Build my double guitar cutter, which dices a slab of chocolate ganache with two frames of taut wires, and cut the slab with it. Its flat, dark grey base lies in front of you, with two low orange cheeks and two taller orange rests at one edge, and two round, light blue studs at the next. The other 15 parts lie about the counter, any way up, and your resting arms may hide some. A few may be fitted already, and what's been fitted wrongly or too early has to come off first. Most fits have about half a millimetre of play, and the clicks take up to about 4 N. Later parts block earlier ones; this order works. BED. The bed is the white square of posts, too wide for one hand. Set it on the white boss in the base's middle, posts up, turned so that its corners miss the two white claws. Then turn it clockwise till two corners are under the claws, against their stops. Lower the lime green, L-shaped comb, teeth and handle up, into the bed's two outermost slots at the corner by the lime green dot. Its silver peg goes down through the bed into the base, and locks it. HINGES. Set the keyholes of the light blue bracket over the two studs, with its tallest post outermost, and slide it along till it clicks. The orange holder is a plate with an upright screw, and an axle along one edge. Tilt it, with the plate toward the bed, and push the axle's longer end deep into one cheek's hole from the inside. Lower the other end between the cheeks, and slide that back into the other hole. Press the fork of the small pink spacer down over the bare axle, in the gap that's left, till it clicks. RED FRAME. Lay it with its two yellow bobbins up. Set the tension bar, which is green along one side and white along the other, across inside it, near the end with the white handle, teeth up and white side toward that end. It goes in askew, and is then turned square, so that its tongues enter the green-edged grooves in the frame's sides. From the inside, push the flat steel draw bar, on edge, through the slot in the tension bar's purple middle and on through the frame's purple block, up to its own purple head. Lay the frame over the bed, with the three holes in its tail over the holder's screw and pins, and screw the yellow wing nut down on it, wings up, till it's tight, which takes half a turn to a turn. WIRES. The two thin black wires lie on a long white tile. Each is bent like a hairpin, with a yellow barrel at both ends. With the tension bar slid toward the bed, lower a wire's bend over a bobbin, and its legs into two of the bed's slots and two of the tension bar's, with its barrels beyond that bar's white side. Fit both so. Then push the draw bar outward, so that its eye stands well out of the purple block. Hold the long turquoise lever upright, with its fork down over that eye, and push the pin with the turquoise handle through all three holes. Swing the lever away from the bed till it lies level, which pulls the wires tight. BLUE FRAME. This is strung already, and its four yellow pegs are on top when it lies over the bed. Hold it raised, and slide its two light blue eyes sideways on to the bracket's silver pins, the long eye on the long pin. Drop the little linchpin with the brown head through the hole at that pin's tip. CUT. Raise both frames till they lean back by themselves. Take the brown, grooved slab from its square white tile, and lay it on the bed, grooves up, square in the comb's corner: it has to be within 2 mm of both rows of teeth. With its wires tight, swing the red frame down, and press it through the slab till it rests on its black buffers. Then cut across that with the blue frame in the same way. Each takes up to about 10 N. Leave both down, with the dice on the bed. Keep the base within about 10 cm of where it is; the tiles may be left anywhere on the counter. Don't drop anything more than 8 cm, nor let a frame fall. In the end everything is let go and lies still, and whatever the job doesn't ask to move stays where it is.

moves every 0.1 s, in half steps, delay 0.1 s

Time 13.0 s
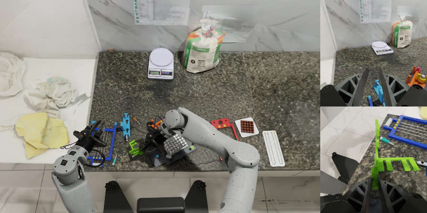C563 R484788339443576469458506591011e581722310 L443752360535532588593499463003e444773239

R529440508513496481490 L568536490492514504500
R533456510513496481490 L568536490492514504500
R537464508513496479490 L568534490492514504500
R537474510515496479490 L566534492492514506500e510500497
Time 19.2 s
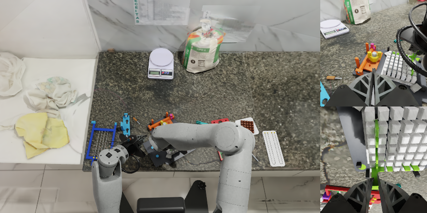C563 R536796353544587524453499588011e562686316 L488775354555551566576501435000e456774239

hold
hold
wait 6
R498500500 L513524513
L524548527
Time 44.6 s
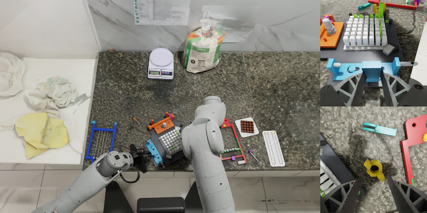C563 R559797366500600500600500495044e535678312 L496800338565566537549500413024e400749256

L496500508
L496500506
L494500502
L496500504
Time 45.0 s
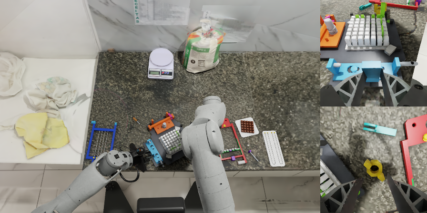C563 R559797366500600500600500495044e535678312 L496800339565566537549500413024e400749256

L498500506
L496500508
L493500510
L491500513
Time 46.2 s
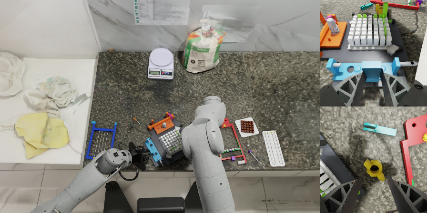C563 R559797366500600500600500495044e535678312 L495800341565567536549499413024e400748257

L496500504
L496500504
L496500504
L496500504
L496500504
L496500504
L496500504
L496500504
R516500493500518500476 L498500502
R531500486500534502476 L500498500
R545502481498540500486 L500498500500500500514
R547502481498540500500 L500498500500500500506
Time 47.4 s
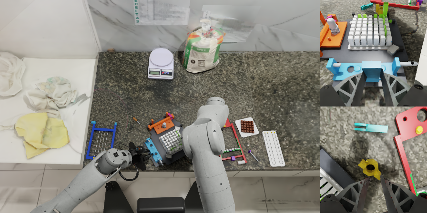C563 R563797364499600500597501476021e537677312 L495800341565567537549500413026e399748257

R545502481498538500500e534488502 L483476491
R545502479498538500500e540486502 L470454476500504500500
R519500489500524502500 L477466481
R515502491500518500500 L494460492504508504510
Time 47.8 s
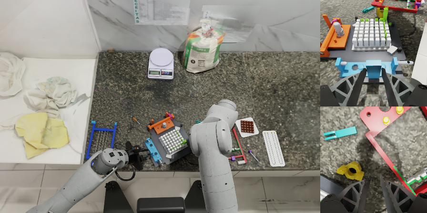C563 R570797361498600499589501454021e542676313 L490794340564567538549502413030e396744256

R521502491500522500500 L510442491508514504511
R531502488500526500500e530490500 L510424499512516503507
R531502484498526500500e536490500 L510426499510516503495
R523500489500526502500 L512424501512516503494
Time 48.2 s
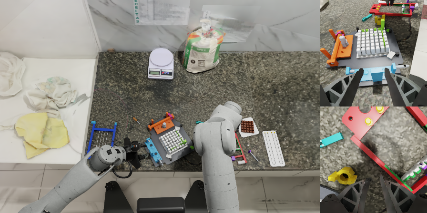C563 R576798359498600500579501439021e545675313 L491782340566566536541509409038e394740258

R523500489500526502500 L512422503512516505500
R517500491500516500500 L508454498506512504500
R520500493500516500500 L510452499508512502500
R523502491500524500500e528494498 L512442497510514503500
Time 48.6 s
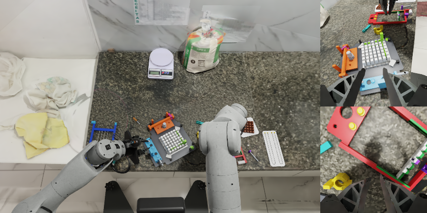C563 R578798358497600501570503429021e549674313 L492771342567565536534516407035e393736262

R531502486498528500500e536492498 L512426501512516505500
R529502486498532502500 L514430505516524507500
R535500486500536500500 L517434509523528511500
R543500485500538500500 L517456511525528511500
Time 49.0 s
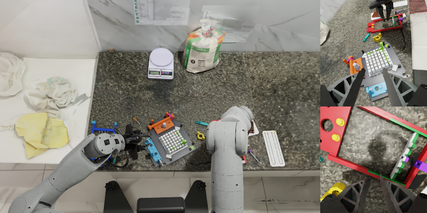C563 R585798356497600501551502414021e554674313 L493757344568565535519530407035e393732268

R543502481498540500500 L521470511523530509500
R543502481500540500500 L518492507521530511500
R541500484500540500500 L519496509523530511500
R543500481498540500500 L518502505521530511500
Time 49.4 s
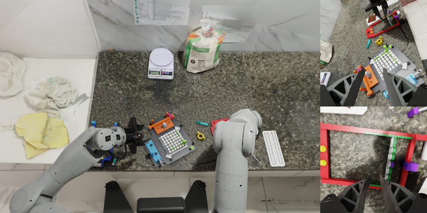C563 R594798352497600501521502402021e560673312 L496753349570564533495550413035e394730274

R541502484498540502500 L518504507521528511500
R541500486500538502500 L520504507521528511500
R543500485500538500500 L520504505521530511500
R541500484500540500500 L518504507521530511500
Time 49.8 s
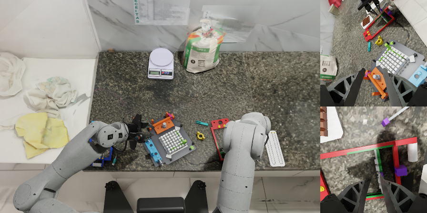C563 R601799349496600502496502400021e566673311 L499753351571563530478561424035e396729278

R541500484500540500500 L518504507521528511500
R541500484500540500500 L518504507521528511500
R541502484500540500500 L518506507521530511500
R541502484500540502500 L516506507521530511500e522510525
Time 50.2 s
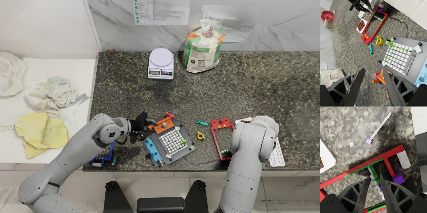C563 R610799346496600503464502407021e573673309 L502753355572564527457571445035e400730283

R541500484498540502500 L516506507521528511500e523510523
R543500485498538500500 L518506507521528511500
R541500487500538500500 L518508507521528511500
R541500484500540500500 L519510509521528511500
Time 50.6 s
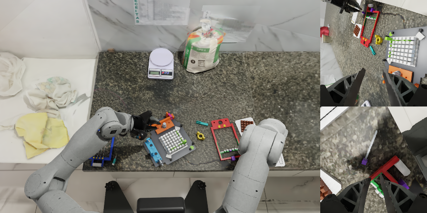C563 R617799343497600503442501418021e579674307 L504753358572565524444575464035e403730287

R537500484500538502500 L517510509521526511500
R523500491500522502500 L514508503512516507500
R522500493500518500500 L512510499508514506500
R522500493500520500500 L512512499510516507500
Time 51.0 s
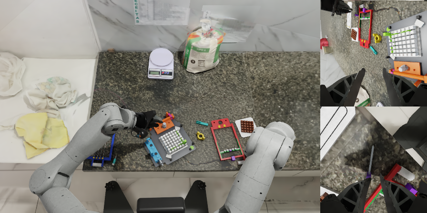C563 R623800341497600504426500433021e583675305 L506754361572566522436575483035e406730291

R521500491500520500500 L510512501510514507500
R516500493500516500500 L510508497508514506500
R512500495500510500500 L508508496504510504500
R506500498 L510508497506510504500
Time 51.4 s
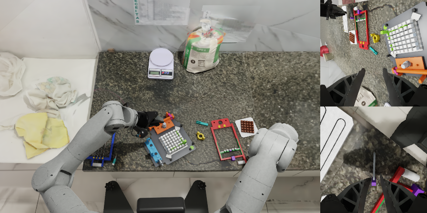C563 R626800340497600505420501440021e585675305 L507755362571567521433574492035e407730292

L510512499508514506500
L510512501508514506500
L510512501510514505500
L510510497506510504500
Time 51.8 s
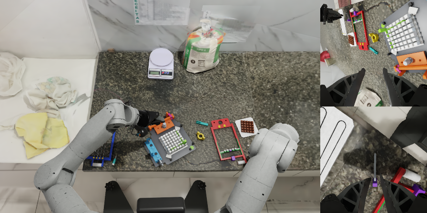C563 R626800340497600504420501440021e585675304 L508756363571567520431572504035e409730293

L508508494
L506504492
L504504492
L504506492
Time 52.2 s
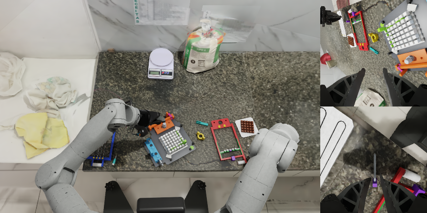C563 R626800340497600504420500440021e585675304 L508756363571567520431572505035e409730294

L502504496
L502502496
hold
hold
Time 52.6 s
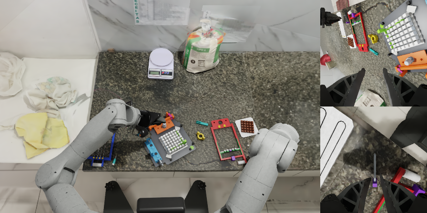C563 R626800340497600504420500440021e586676305 L509757362571568519430572505035e409730294

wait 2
R500526500498502500500
R498554500
R494558498
R496544498
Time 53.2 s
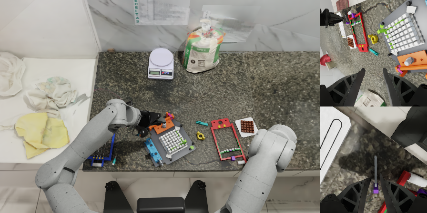C563 R626807339497600503419500441021e586680306 L509757362571568519430571505035e409730294

R498522502500500500479
R498508502500500502479
R498502502502500500491
hold
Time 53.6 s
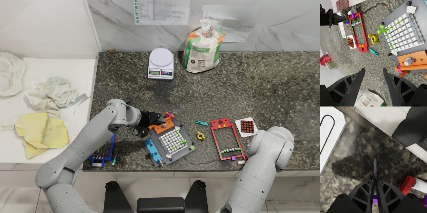C563 R626810340497600504419500442003e587683307 L509757362571568519430571505035e409730294

R496502500
R496502500
R496502500
hold
R490476501500500502498
R482450501498502504498
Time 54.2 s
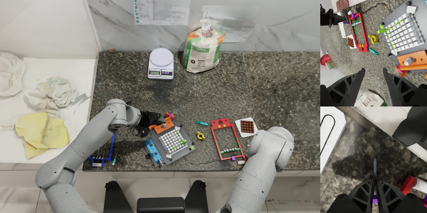C563 R625809339496600504419499442003e587681306 L509757362571568519430571505035e409730294

R464448508498504508498
R447462511499506510498
R435470512497508512498
R431472514497508512498
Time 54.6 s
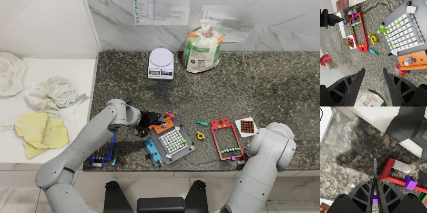C563 R613800341488599502416491446003e584674305 L509757362571568519430571505035e409730294

R431474514499506512498
R431474512499506514498
R458482509498504508498
R458482509498504508498
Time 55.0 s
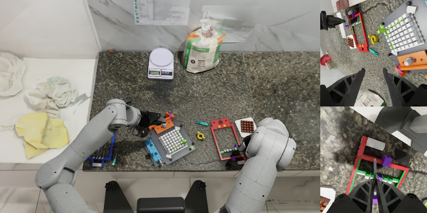C563 R602796343481598501416484449003e581670304 L509757362571568519430571505035e409730294

R442478509497506510498
R431474512497508512498
R458482509498504508498
R458482509498504508498
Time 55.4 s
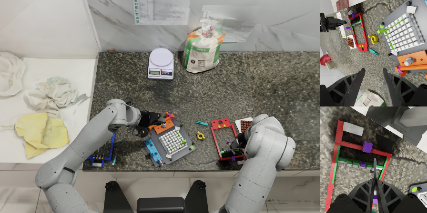C563 R591792345474597500415477453003e579667303 L509757362571568519430571505035e409730294

R444478509499506510498
R431474512499506512498
R458482507498504508498
R456482509498504508498
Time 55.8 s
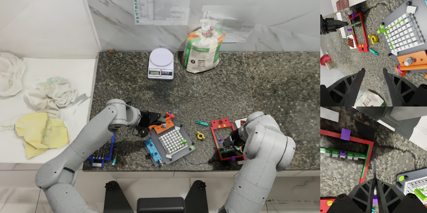C563 R580789346467594500415470456003e577665303 L509757362571568519430571505035e409730294

R444478509497506510498e482488501
R431474512497506514498e478486499
R460484506498504508498
R458484507498504506498
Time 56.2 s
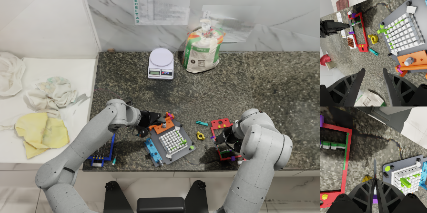C563 R570785348460591500416463460003e575663303 L509757362571568519430571505035e409730294

R442478509499506510498
R431474512499506512498
R460484506498504508498
R460484506498504508498
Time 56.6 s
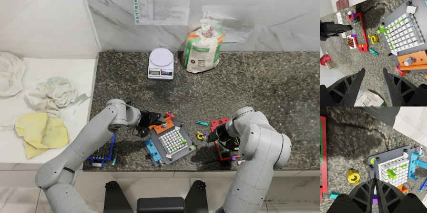C563 R558781350453588501417457464003e573661302 L509757362571568519430571505035e409730294

R444478509497508510498
R431474512497506512498
R458484507498502506498
R458484507498504508498
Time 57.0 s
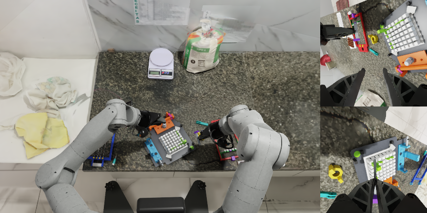C563 R548777351447585501419450469003e571660302 L509757362571568519430571505035e409730294

R444478509499508510498
R432474510499506512498
R458484507498502508498
R460484506498504508498
